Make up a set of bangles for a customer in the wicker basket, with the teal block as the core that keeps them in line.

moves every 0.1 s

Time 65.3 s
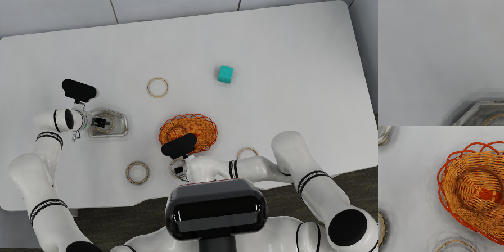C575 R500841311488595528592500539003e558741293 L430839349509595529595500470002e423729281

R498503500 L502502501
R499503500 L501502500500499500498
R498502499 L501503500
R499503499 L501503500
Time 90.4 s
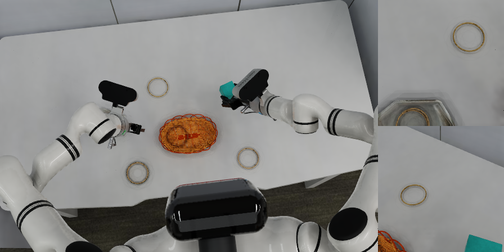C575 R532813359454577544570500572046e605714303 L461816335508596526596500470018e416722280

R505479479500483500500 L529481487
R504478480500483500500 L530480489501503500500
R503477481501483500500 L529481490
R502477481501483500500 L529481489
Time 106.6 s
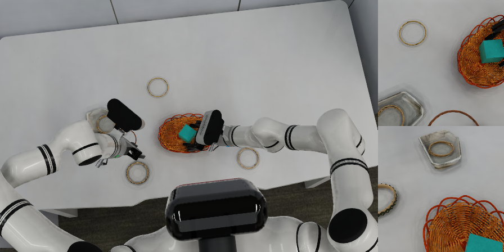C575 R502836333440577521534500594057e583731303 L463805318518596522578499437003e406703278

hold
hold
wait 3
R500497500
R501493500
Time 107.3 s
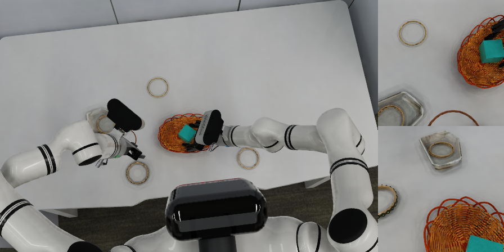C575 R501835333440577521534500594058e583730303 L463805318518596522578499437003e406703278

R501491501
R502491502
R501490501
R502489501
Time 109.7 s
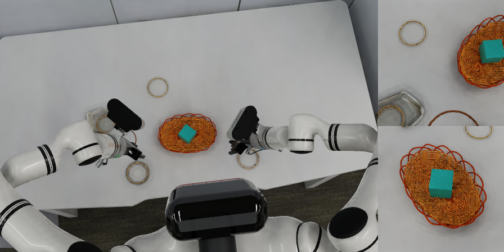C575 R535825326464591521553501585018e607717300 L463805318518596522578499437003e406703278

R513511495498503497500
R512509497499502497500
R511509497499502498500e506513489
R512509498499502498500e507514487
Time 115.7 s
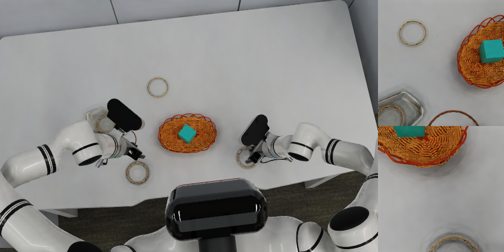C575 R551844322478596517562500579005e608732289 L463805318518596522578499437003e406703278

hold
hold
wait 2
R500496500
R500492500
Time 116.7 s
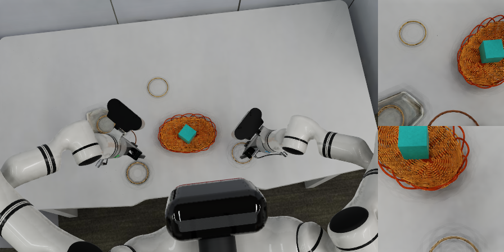C575 R547836324479596517563500578005e607729292 L463805318518596522578499437003e406703278

R458472516
R457472515
R461474515
R464477513e473497514
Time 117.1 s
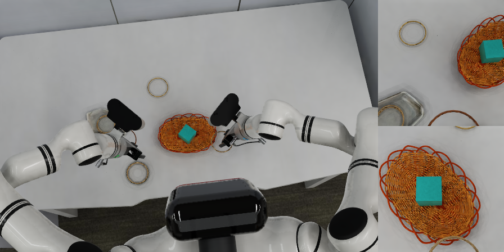C575 R530825331478596517562500578005e596727301 L463805318518596522578499437003e406703278

R471481510e477498510
R476485507
R484489506
R489492504
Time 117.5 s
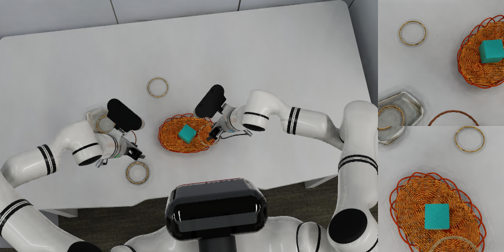C575 R521819335478596517562500579005e588725305 L463805318518596522578499437003e406703278

R495496502
R498498501
hold
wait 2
R494503501501500499496
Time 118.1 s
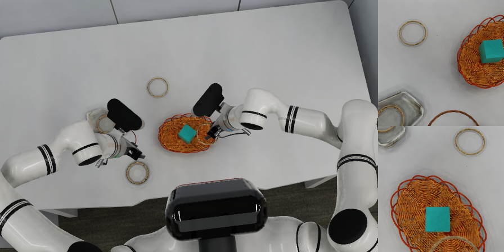C575 R520819335478596517562500578005e587725306 L463805318518596522578499437003e406703278

R490506503502500499496
R490505502
R490505503502500499496
R489506504503500498496
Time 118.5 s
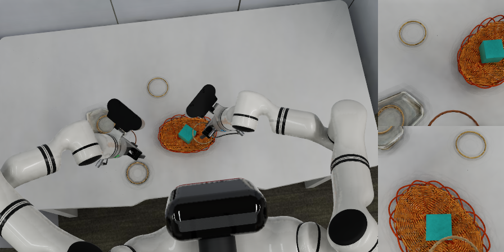C575 R517821337480596519562497578005e583726306 L463805318518596522578499437003e406703278

R488506502502499498496
R489506502502499498496
R490506503
R490505502502500499496
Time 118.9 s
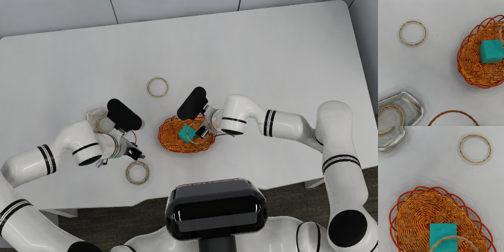C575 R512823338482596522562493578005e576728306 L463805318518596522578499437003e406703278

R493503502
R493503501502499499496
R493504503
R491504502502499499496
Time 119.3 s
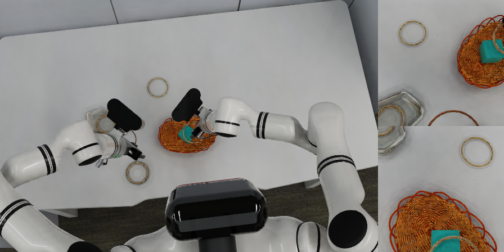C575 R510825338484596524562491578005e572729306 L463805318518596522578499437003e406703278

R492504502
R494503501
R495503502
R495503502501500499496
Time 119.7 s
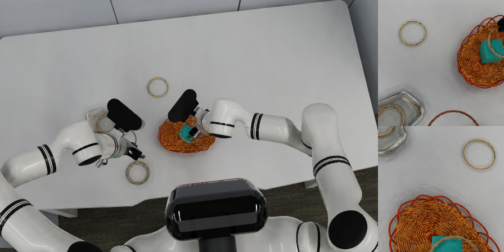C575 R508826339485596525561489578005e569729305 L463805318518596522578499437003e406703278

R495503501
R495503500
R497503501502500499496
R496502501
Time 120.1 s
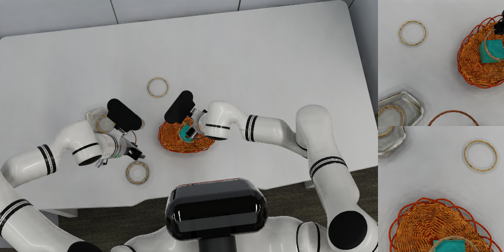C575 R506827339486595526561488578005e567730304 L463805318518596522578499437003e406703278

R497501501
R498501502
R498502501
R497502500
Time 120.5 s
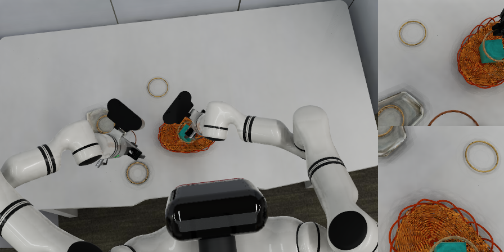C575 R506828340486595527561487578005e565730304 L463805318518596522578499437003e406703278

R497503501
R497503501501499500496e494496502
R497502500e494495502
R498500502
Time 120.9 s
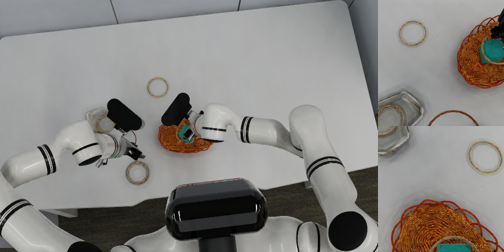C575 R505829339486595527560487579005e564729304 L463805318518596522578499437003e406703278

R500501503
R500503501501500499496
R499503500
R498502500
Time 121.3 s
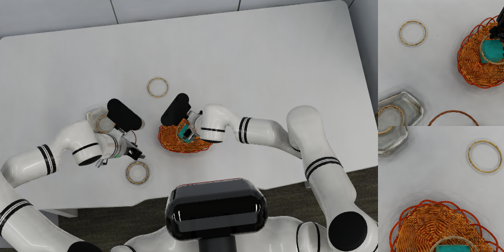C575 R505830340487595528561486578005e563729304 L463805318518596522578499437003e406703278

hold
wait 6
R500501500
R500502499
R500503499
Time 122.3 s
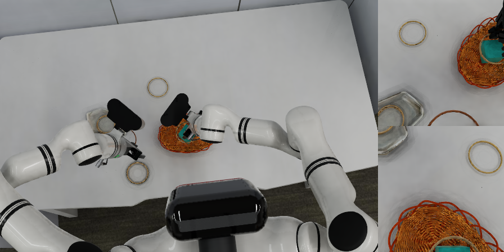C575 R504830340487595528560485579005e562730304 L463805318518596522578499437003e406703278

R501503499
R501503499
R501504499
R500504499
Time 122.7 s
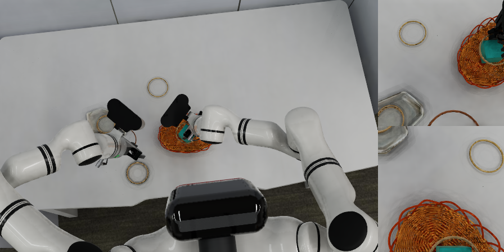C575 R504832340487595528560485578005e562730304 L463805318518596522578499437003e406703278

R501503500e498496502
R501502500e498495503
R501501503
R502502503
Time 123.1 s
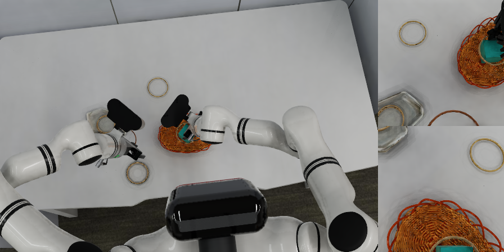C575 R504832340486595528560485579005e561729304 L463805318518596522578499437003e406703278

R502502502
R501503499498501501496
R501504498497501502496
R500500500500500500496
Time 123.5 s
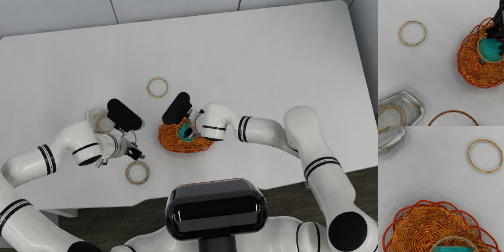C575 R505833342486595528560486579005e562729304 L463805318518596522578499437003e406703278

R500500500500500500496
hold
hold
R501498500
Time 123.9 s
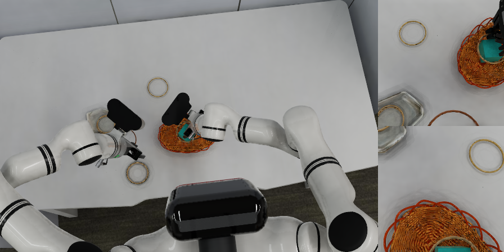C575 R504833341486595528559486579005e562729304 L463805318518596522578499437003e406703278

R501495500
R501494500
R501494501
R500494500
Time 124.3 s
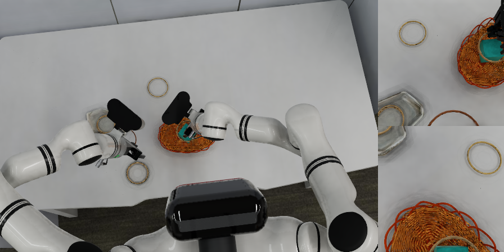C575 R505830341486595528560486579005e563728305 L463805318518596522578499437003e406703278

R500494500
R500496500
hold
hold
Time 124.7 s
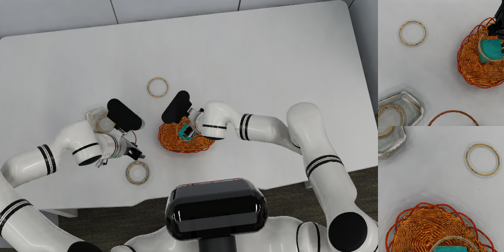C575 R505829341486595528560486579005e564727306 L463805318518596522578499437003e406703278

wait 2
R506495496498500501496
R511491491497500502496
R521485488496501503496
R525481484494502504496
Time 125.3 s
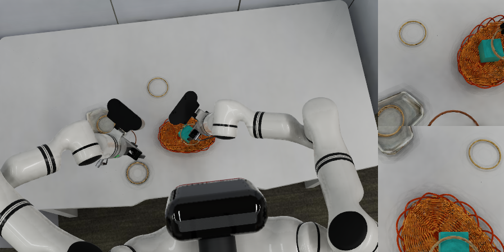C575 R509824336482596523560493580005e572725307 L463805318518596522578499437003e406703278

R525482487495502503496
R522485489496501503496
R516490491497501502496
R512493495497501501496
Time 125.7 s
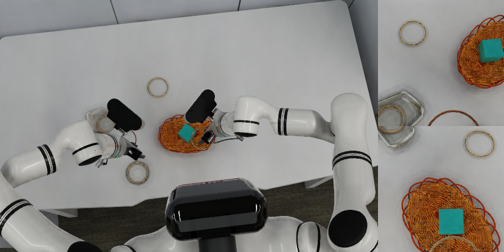C575 R516819332479596518561499579005e583722308 L463805318518596522578499437003e406703278

R505497497
R503499500
hold
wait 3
R496504503501500499496
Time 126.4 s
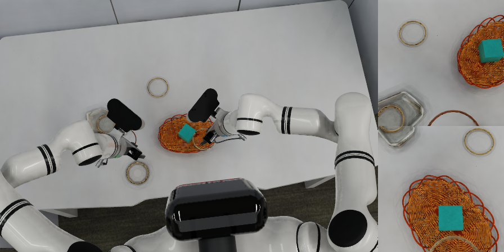C575 R517818332478596517562500579005e584721308 L463805318518596522578499437003e406703278

R491507506503500499496
R490506505503499499496
R489506505502499499496
R489507507503500498496
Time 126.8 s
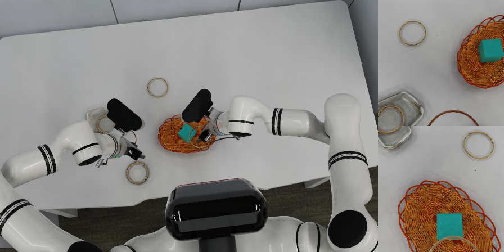C575 R514821334480596520562496578005e579723308 L463805318518596522578499437003e406703278

R488507507503499498496
R492505503
R493504504502500499496
R493505505
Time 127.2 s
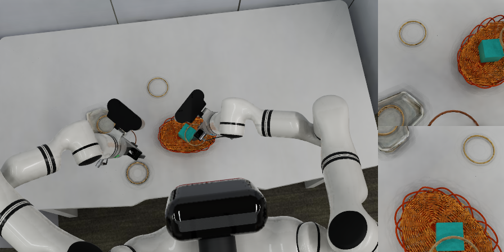C575 R511823336482596522562493578005e574724308 L463805318518596522578499437003e406703278

R491505505502499499496
R492505504
R493503503502499499496
R495503503
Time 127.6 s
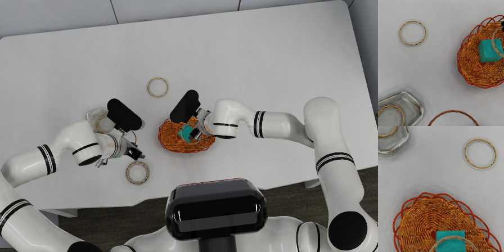C575 R508825338483596524561491579005e570725307 L463805318518596522578499437003e406703278

R495504503
R495504503501499499496
R494503502
R494503502501500499496
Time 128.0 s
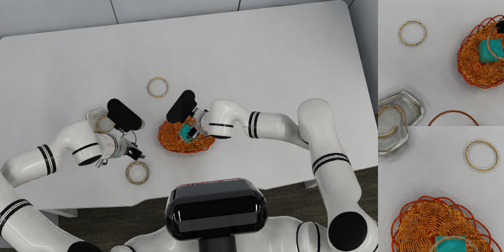C575 R507826339484596525561489579005e568726307 L463805318518596522578499437003e406703278

R496503502
R496502501501499500496
R497502502502499500496
R498503502
